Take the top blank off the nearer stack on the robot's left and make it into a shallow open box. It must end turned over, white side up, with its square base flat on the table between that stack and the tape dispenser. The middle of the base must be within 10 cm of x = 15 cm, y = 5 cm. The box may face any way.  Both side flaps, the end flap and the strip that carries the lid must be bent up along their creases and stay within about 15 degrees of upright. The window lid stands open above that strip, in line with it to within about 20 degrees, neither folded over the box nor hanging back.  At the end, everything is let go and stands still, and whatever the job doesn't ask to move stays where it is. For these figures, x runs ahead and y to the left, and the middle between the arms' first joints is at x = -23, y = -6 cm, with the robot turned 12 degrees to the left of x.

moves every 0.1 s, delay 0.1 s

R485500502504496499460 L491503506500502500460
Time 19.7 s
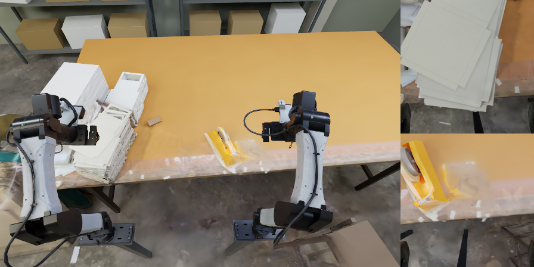C555 R574663363496590544600502504098 L397661356497588547600501504098

R470500504509491498460 L482506511501503500460
R463498504512489497460 L478508515501504500460
R461493506516490497465 L478509519502507501460
R462490509518491497474 L479509521503509501460
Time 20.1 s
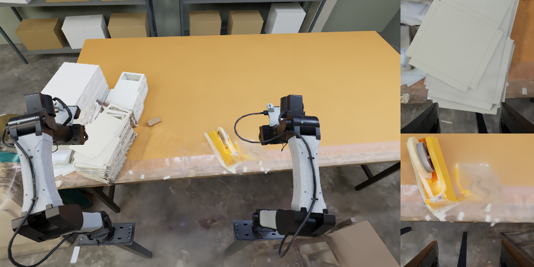C555 R565665363493588547599500515042 L391663357497589546600501505040

R465492511517492497491 L481508520504509501470
R464493513517492498500 L480509521504510500485
R464493514518492498500 L479510522504510500500
R466493513518493498500 L480509521504510500500
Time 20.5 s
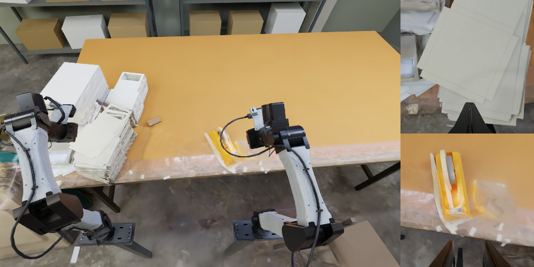C555 R551666364488582557596495529025 L384666362498588547600502500000

R464491513519492498500 L480509522504510501500
R463490514520492499500 L480508522505511501500
R465490514519493499500 L481506521505510501500
R464491515519492499500 L479507522506511501500
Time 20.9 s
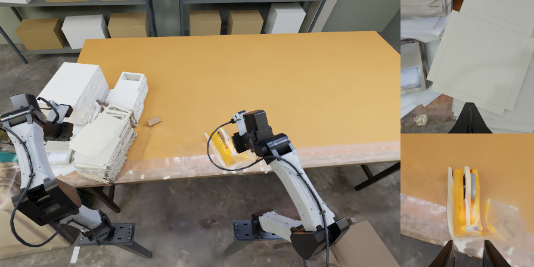C555 R538668365482574564590487541025 L376672366502589546600502493000

R462490515520492500500 L478506522507511502500
R464489514519492500500 L480505521507511502500
R462489513520491500500 L480508521507511502500
R460488514522490500500 L480509522507512501500
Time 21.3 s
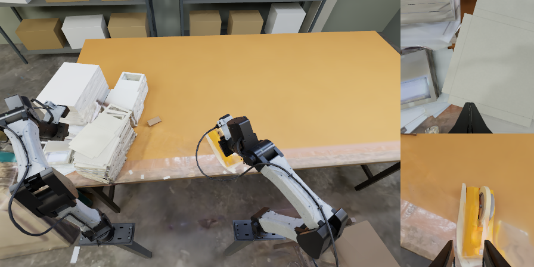C555 R526671366475566570585479549025 L369676370505588547599502486000

R462490513520490500500 L482509521507512501500
R460490513520489499500 L482513520507513501500
R458490515521489499500 L484516519507514502500
R461491513519489500500 L487514517507513502500
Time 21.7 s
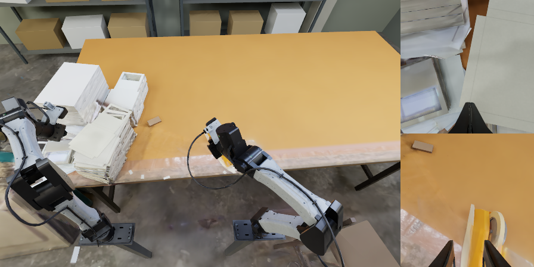C555 R514672368467556576577470556025 L363682375508587548597503477000

R459493513519489499500 L490520515507515502500
R457492513520488500500 L493526512507516501500
R460490511519489501500 L496527509506515500500
R459492510520488500500 L498519508504511499500
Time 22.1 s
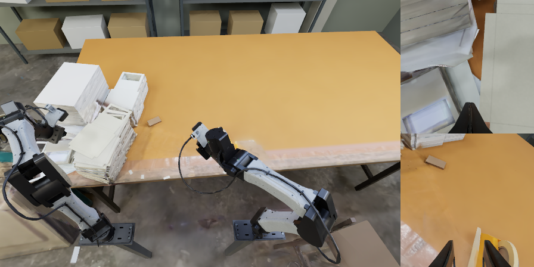C555 R502676370458547578568459561025 L359689377512585551594507466000

R457491509521486501500 L501509507504507499500
R460489508519487501500 L502501506504505499500
R457491507519486501500 L503500504503503498500
R454491506520485501500 L504501503503503497500
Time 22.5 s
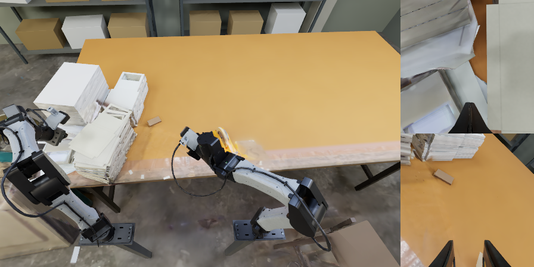C555 R491679373451539578559448563025 L358692378514585551591509461000

R460490504518486502500 L504501503502502497500
R458494503519485501500 L503502502502502497500
R456492503520483501500 L502503501
R462490502518486502500 L501503500
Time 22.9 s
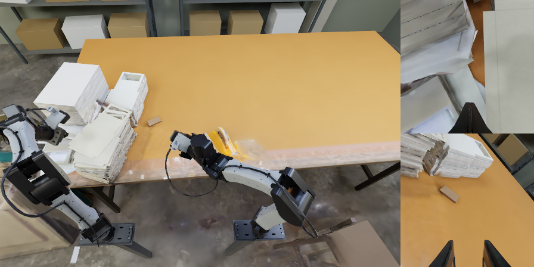C555 R480682375441530575549439562025 L358691379516583553591509459000

R459492500519484501500 L500503500
R456489500521482502500
R463487500518485503500
R459487500519484503500
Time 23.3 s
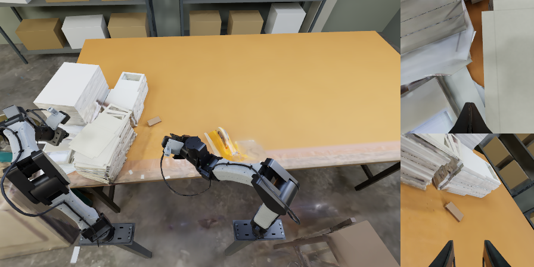C555 R470687376432524569537429560025 L359692379517583553591508458000

R455481500522482503500
R449481502525479503500
R449487500525477502500
R452490498525477501500
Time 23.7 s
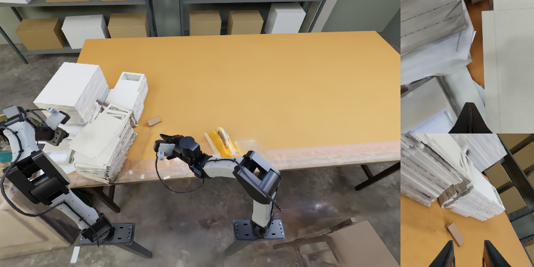C555 R458690377422516560525420554025 L358692379517583553591508459000

R455489498526477501500
R457488498526477501500
R460490498526477500500
R465493499526478500500
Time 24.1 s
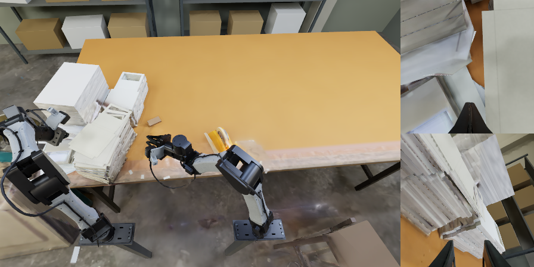C555 R444693377410508543512410542025 L358692379517583553591508459000

R470495499524479499500
R478495498519484500500
R481496497517485500500
R483497497515486499500
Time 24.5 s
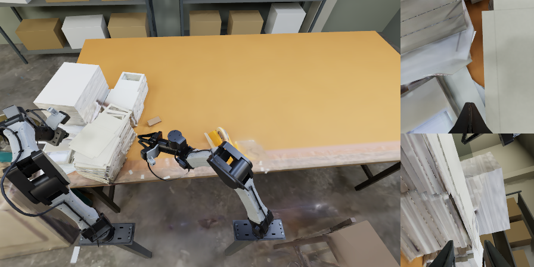C555 R435693377404503527504403526025 L358692379517583553591508459000

R484499499514487499500
R488502500511490498500
R490505500510491498500
R490507500510491497500
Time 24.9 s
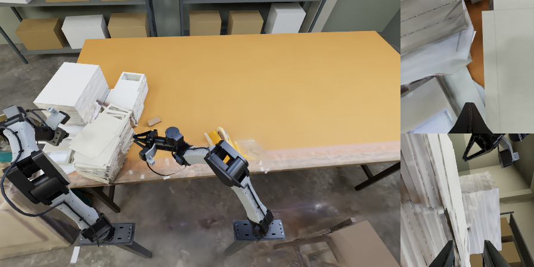C555 R431692376401500516502401514025 L358692379517583553591508459000

R489507501510490497500
R490508502510490497500
R492507502508492497500
R495507501505494498500
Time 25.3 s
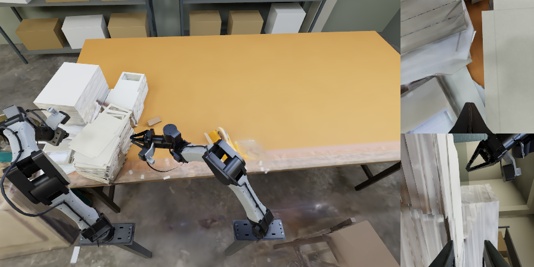C555 R428692376400501507499400504025 L359692379517583553591508459000

R497506501503496498500
R498505501
R498505503
R498504503
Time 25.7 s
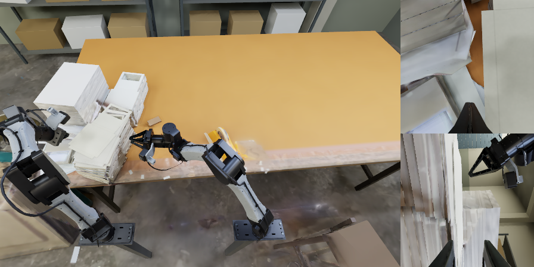C555 R427693376400502503498400501025 L359692379518583553591507459000

R499503504
R500503502
hold
hold
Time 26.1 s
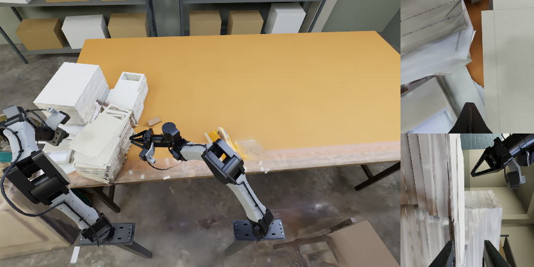C555 R427694376400503503497400501025 L359692379518583553591507459000

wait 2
L500511500494500497500
L499522499487500494500
L501529498488500494500
L505532496491500496500
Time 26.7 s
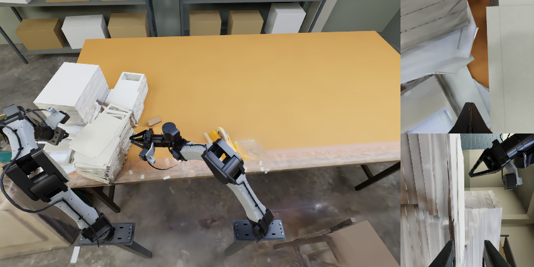C555 R427694376400503503497400501025 L357695380519585549591503459000

L513521489490495499500
L516512487487491501500
L517503487485488504500
L519496486484486505500
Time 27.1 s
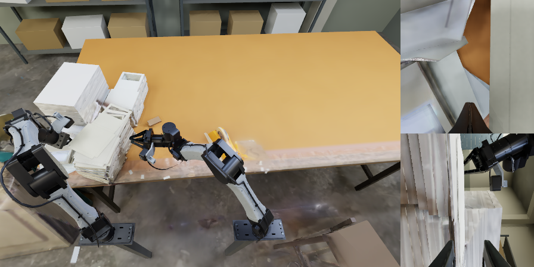C555 R427694376400503503497400501025 L359703378520590539593496463000

L519495482483484505500
L518496479482482505500
L517497478481482505500
L517496477481482506500
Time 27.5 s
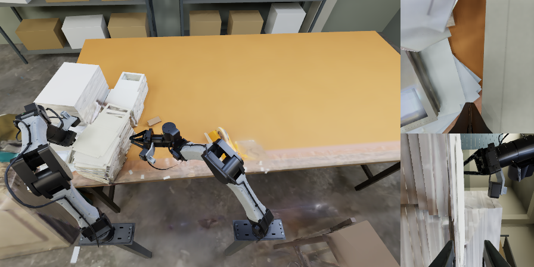C555 R427694376400503503497400501025 L364703375511596526597495475000

L516494478481482506500
L515492479481481507500
L510492483487486505500
L506496486491490503500
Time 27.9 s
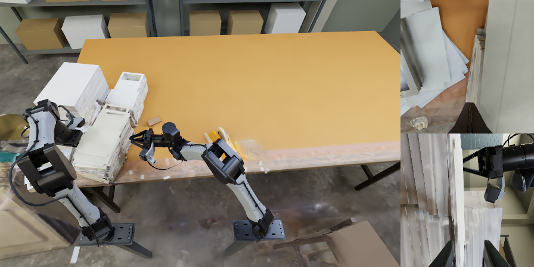C555 R427694376400503503497400501025 L369701371504599510599497490000

L503500489494494502500
L502500492496496501500
L502489495497498501500
L502478496
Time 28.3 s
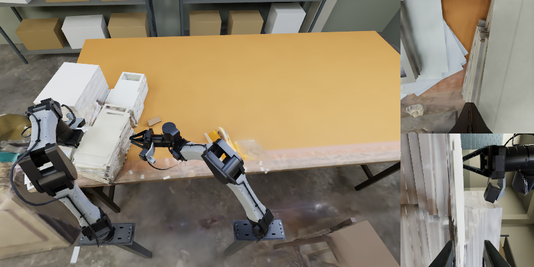C555 R427694376400503503497400501025 L370701369502600505600499496000

L504476491500499502500
L506484484500499502500
L508493477499500502500
L508492478500500503500
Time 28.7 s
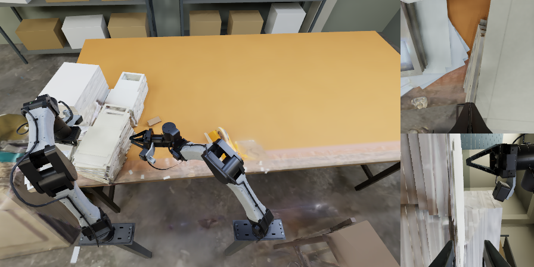C555 R427694376400503503497400501025 L370695368500600506600500497000

L506491483502500503500
L505492487502500503500
L504494488502500503500
L504495489502500503500
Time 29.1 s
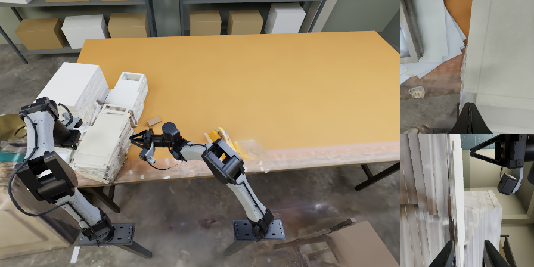C555 R427694376400503503497400501025 L372693363498600507600502497000

L503495489502500503500
L502495492502500503500
L501497495502500502500
L501499497
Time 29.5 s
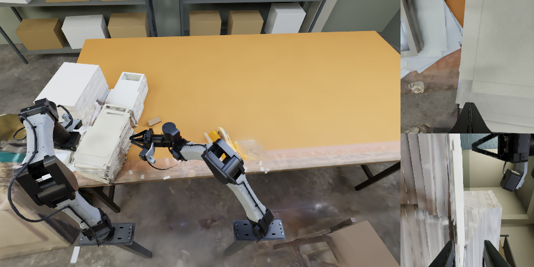C555 R427694376400503503497400501025 L373692361497600508600503497000

L501500498
L500499498
L500499498
L500498498
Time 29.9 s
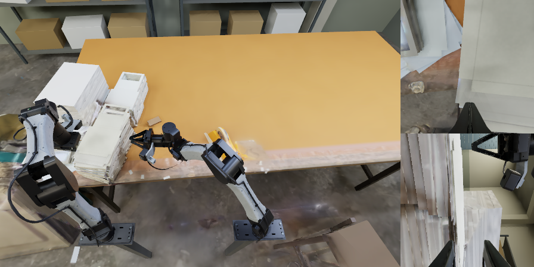C555 R427694376400503503497400501025 L373692360497600508600504497000

L500499499
hold
hold
hold
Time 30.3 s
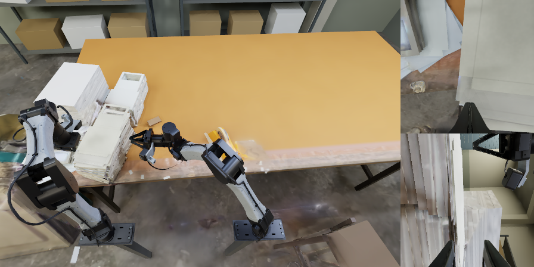C555 R427694376400503503497400501025 L373691360496599509600505497000

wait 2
L499504502497503499500
L498508504493506497500
L497512507490509496500
L497514508489510495500
L499511504491508496500
